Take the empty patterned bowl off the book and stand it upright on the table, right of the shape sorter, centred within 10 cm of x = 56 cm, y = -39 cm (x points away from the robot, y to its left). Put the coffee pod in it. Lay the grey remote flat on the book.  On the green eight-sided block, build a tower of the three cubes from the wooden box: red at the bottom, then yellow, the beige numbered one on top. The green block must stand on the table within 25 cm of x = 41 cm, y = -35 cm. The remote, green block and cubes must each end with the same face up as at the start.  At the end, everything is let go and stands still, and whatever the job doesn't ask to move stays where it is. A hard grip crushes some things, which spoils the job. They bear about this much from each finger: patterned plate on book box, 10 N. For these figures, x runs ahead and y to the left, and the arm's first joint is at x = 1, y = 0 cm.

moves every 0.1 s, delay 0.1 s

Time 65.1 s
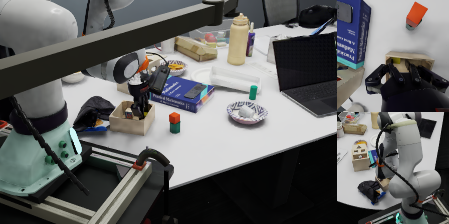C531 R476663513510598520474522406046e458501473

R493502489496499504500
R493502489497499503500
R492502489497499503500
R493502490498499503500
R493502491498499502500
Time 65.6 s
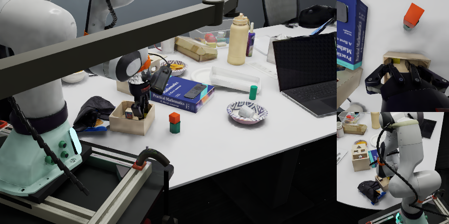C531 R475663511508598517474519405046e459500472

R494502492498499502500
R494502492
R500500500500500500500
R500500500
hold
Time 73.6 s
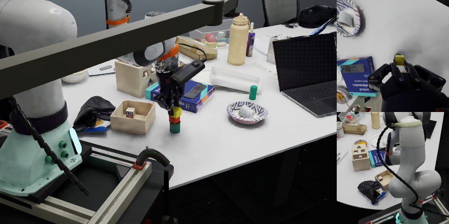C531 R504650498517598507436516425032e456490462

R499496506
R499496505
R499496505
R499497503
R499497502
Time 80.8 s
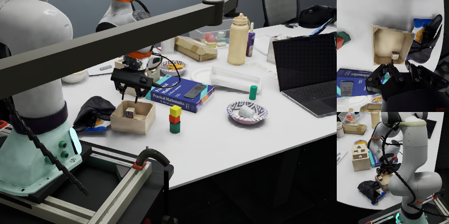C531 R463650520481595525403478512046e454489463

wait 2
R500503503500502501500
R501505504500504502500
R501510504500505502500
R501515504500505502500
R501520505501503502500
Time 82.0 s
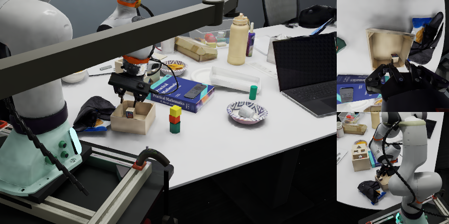C531 R461655520480594526405475517046e457493466

R506528507
R506528506
R505527506
R505526506
R504525504
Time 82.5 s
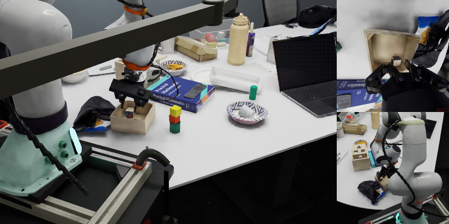C531 R461660520480594526405475517046e460498469

R504523501
R504519501
R505516501
R506514502
R506512502
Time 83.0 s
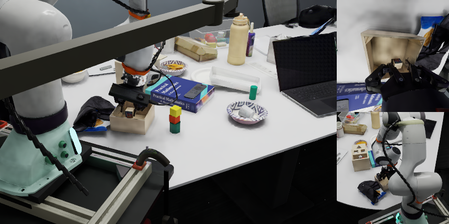C531 R461663520480594526405475517046e462501470

R506512502
R506512502
R506511502499500499460
R504509502499500500460
R501505502500500500460
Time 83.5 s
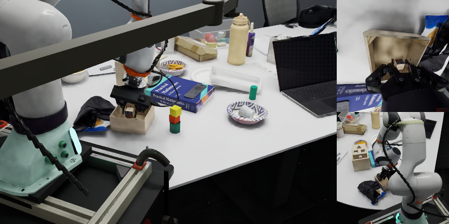C531 R463666520480595526405476517034e464503471

R499501502500500500466
R499501501500500500468
R499501501500500500468
R499501501500500500468
hold
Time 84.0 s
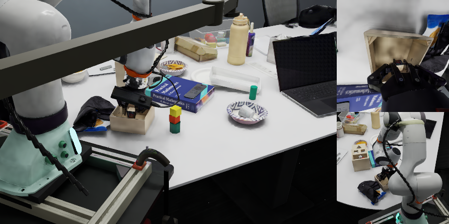C531 R463666520481595526404476517033e465504471

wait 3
R499496496
R499491491
R500480486
R501469481
R501453480
R500439481
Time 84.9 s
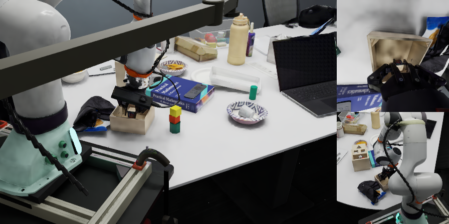C531 R464664518481595526404476517033e464500468

R500431483
R499428482500502502490
R513433475500509502490
R527439466499516503490
R543449458499523503490
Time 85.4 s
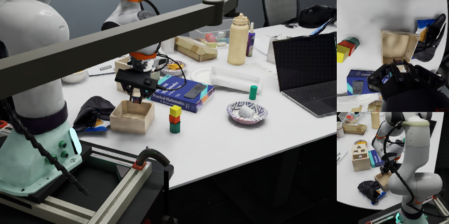C531 R472645516485595528405478522033e456487457

R552457455499527504490
R553466455500527504490
R551473458500526505490
R542480465500521505490
R534485471500517505490
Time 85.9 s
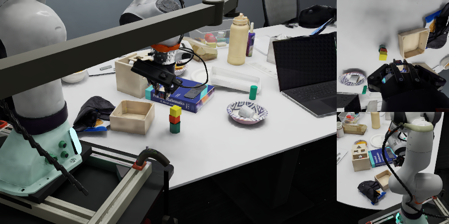C531 R497636501495595531417479551033e453480447

R521492481501511505490
R512497489501507505490
R502503495501504504490
R496509499501502504490
R492513501501501504490
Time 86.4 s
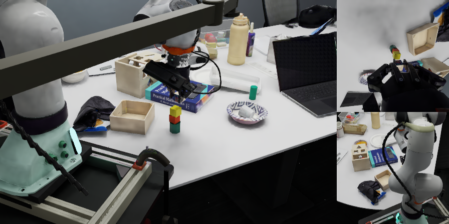C531 R506636495497595531422478559033e456481445

R492514502501500504490
R493512502
R495510502
R495505502
R496501502
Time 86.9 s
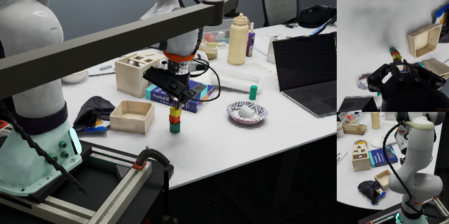C531 R505641496495595531423477559032e460483447

R496498501
R495496501
R495495501
R494495501
R495495500
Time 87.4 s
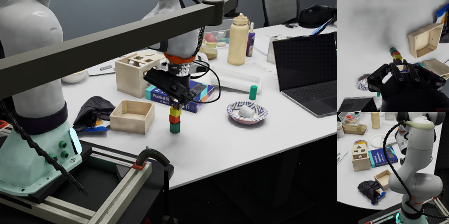C531 R505642496495595532423476559032e461484448

R495496500
R496496499
R496496499
R496496499
R496496499
R497496499
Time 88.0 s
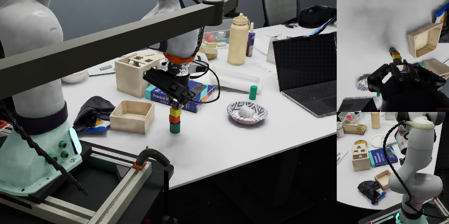C531 R504642496494595532423476559032e460484447

R498497499
R499498499
hold
hold
hold
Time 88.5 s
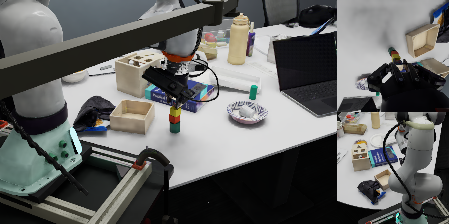C531 R504641496494594532423475558032e459483447

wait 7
R499503500
R498505499
R498505499
R498505499
R498505500500500499525
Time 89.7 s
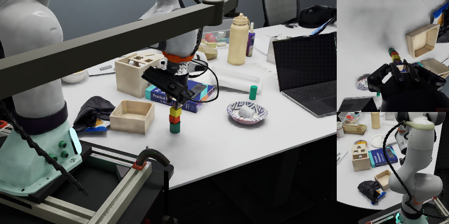C531 R503641496494594532423475559032e459483447

R499505500500500499525
R498500499500499499525
R499494498499499499517
R500480498499499499508
R500467498
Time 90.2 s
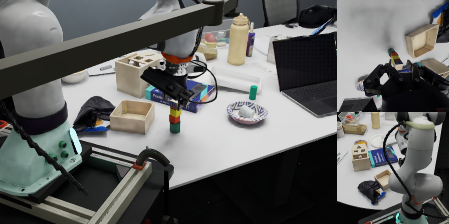C531 R503641496494594533423475559057e458482446

R497452495499500499510
R492441493500500499510
R487441490500500500508
R483445487
R484458489
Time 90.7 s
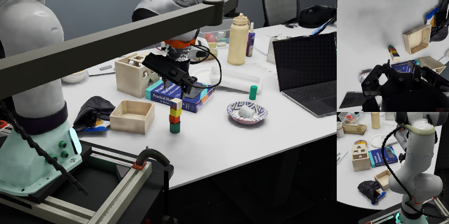C531 R504626495494595532422476558068e449476439

R487469492
R490480495
R493488497
R495493498
R496495499
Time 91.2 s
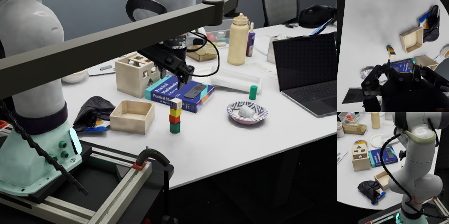C531 R501620493494594532423475558068e440472433

R496495499
R497494500
R497495500
R498496500
R499498500
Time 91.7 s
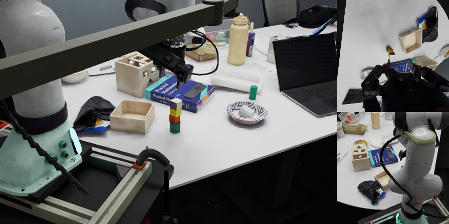C531 R500618493494595532423475559067e439471432

hold
hold
hold
R501502500
hold
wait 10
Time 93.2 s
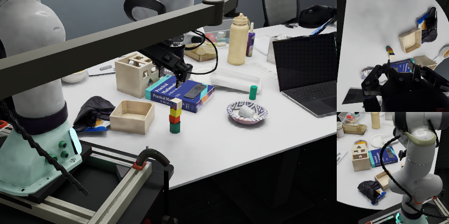C531 R500618492494595532423475559067e438471432

R502500501
R502499501
R502499501
R502499501
R502499501
R502499501
R502500501
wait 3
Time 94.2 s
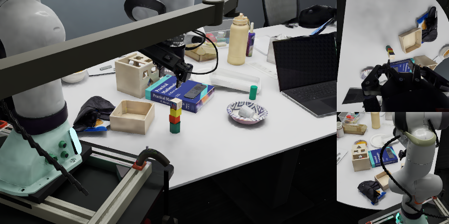C531 R500618493494595532423475559067e439471432

hold
hold
hold
hold
hold
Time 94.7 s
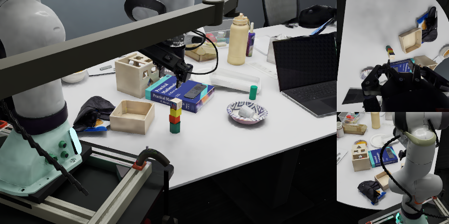C531 R500618493494595532423475559067e439471432

done
